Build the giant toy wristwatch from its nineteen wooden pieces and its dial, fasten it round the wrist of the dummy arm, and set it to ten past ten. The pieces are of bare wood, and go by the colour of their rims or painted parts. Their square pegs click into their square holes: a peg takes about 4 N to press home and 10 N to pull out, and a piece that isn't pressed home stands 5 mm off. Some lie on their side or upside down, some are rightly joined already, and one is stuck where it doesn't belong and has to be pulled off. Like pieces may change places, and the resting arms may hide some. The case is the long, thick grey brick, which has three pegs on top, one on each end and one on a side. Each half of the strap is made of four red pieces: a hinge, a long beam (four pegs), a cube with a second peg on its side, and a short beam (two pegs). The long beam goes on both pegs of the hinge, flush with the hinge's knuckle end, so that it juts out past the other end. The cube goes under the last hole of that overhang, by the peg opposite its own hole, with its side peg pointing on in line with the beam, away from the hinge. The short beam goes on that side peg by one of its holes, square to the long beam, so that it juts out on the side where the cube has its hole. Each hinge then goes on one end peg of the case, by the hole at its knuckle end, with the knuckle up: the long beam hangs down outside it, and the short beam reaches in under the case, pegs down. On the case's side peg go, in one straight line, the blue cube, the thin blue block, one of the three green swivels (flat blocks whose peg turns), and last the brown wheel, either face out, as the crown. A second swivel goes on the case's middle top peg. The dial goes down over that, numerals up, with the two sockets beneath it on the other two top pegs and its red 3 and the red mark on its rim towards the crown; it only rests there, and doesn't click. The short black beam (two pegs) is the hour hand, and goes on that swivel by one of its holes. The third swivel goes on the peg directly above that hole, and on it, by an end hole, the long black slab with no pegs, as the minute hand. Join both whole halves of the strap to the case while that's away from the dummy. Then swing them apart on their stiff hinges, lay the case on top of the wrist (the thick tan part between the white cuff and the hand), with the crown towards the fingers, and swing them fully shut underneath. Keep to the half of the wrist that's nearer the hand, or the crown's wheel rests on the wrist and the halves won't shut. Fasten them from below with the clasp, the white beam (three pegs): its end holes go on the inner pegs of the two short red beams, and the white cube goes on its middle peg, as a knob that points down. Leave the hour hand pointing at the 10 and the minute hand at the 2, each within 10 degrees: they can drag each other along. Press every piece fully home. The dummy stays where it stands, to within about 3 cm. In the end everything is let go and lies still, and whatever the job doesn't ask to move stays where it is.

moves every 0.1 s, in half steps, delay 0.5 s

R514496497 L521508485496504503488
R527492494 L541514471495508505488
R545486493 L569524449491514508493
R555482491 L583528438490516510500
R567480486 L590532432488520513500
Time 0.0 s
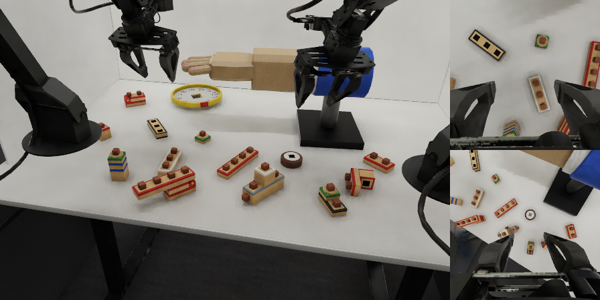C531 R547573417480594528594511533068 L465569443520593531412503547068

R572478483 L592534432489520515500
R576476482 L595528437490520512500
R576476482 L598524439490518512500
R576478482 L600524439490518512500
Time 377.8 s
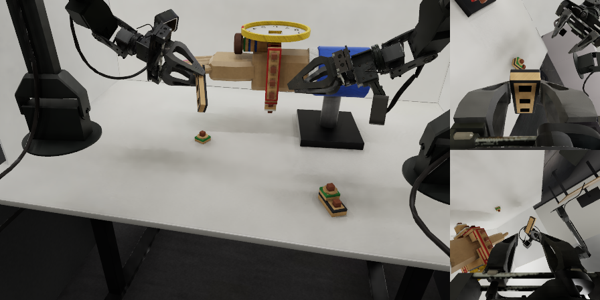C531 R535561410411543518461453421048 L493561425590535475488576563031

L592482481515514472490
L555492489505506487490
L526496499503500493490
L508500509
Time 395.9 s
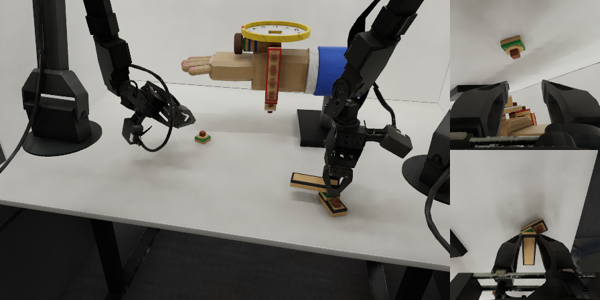C531 R556610395501600501471501404031 L480599454552564557565513426038

L504500491
L506498491
L507498493
L505498493
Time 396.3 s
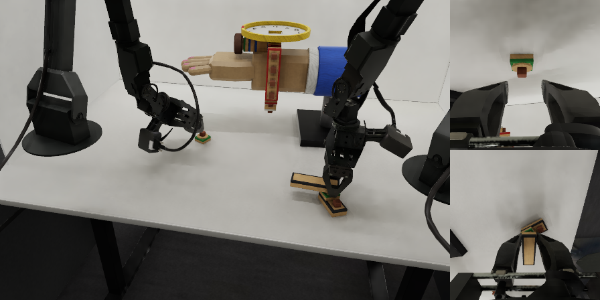C531 R556610395501600501471501404031 L483607456545571555577501436038

L503498493
L499498496
L499500496
hold
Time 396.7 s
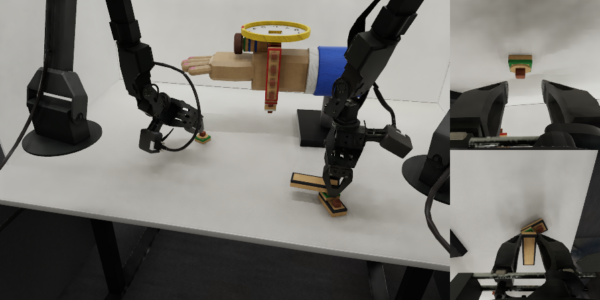C531 R556610395501600501471501404031 L483607457545571555578500437038

hold
L507506505
L513514512
L515520515
L511514516
L509514514
L509514513
L509514514
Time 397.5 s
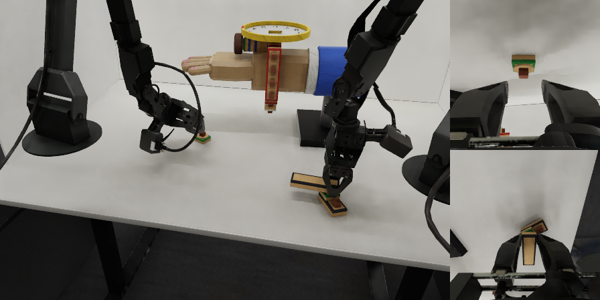C531 R556610395501600501471501404031 L484607456545571554577500436038

L509514513
L507512513
L506512511
L508510511
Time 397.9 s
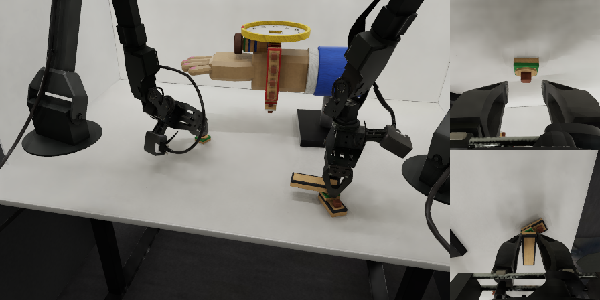C531 R556610395501600501471501404031 L485609458545571554577499437038

L504510509
L504506507
L503506505
L501504506
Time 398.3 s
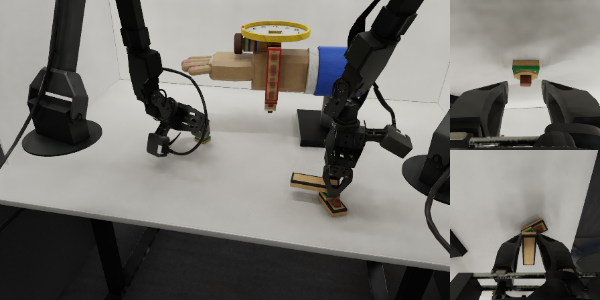C531 R556610395501600501471501404031 L486611459545571554577499437038

L501504506
L501504504
L501502504500500500463
L500502502500500500463
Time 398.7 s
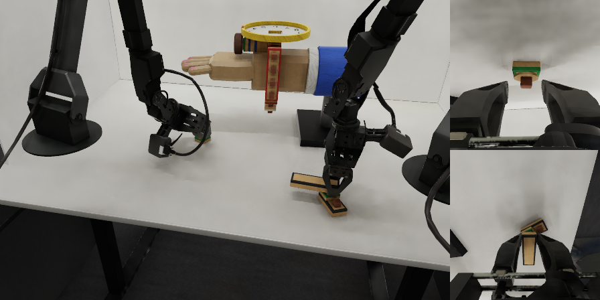C531 R556610395501600501471501404031 L487612459545571554577499436038

L500500502500500500477
L500500500500500500489
L500500500500500500489
L500500500500500500489
hold
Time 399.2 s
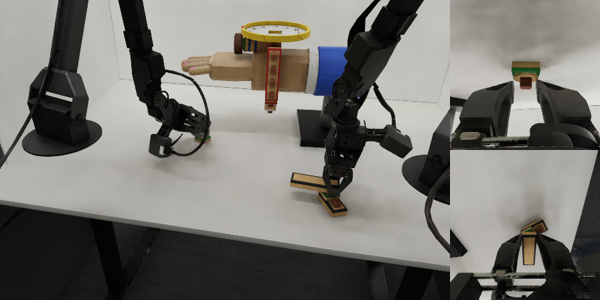C531 R556610395501600501471501404031 L487612460545571554577499436012

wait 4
L503476493
L506452489500504500490
L529448453500518500490
L549460419500532500490
L563478391500540500490
L566488384500542500490
L566494382500544498490
